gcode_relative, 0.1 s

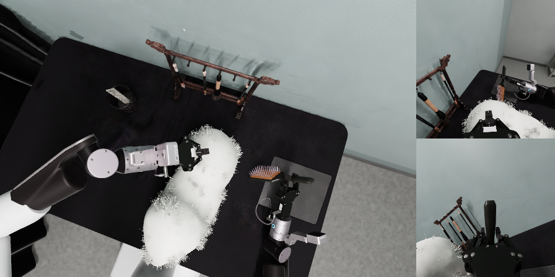R 593 -307 174, 92 21 33, 37 -75 -56, 26. L 576 -24 309, 40 -77 -50, -89 -46 0, 0. Camera 570 -37 972, 6 2 -100, 35 -94 0

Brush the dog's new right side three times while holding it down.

T1 G91 G1 X-2.5 Y-11.2 Z-0.5 A3.0 B1.8 C-1.6 S0.0
T2 G91 G1 X0.0 Y0.9 Z0.0 A0.0 B0.0 C0.0 S0.1
